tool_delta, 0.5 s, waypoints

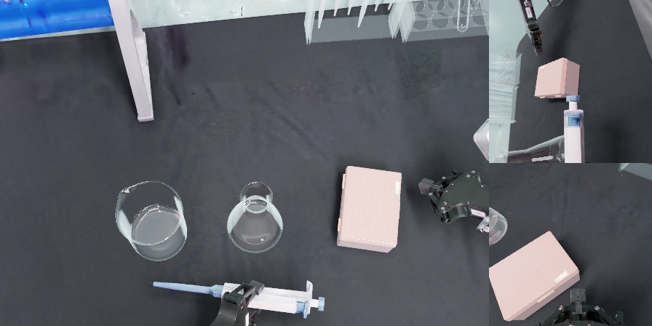R 271 933 321, -64 62 46, 67 15 73, 0. L 12 901 150, 48 57 67, 1 76 -65, 24. Camera 1005, 0 93 36, 100 0 0

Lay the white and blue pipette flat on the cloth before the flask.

R479495506513506482500 L523543536488499513487
